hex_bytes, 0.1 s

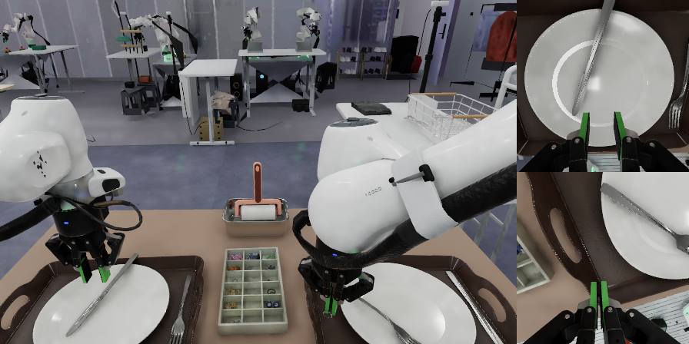R 129 486 440, 0 100 0, 92 0 -39, 6. L -321 459 494, 0 100 0, 100 0 0, 32. Camera 572, 0 44 90, 100 1 0

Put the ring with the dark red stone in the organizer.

7A56AA80A8027FD73CFFF800800800800800800A3E
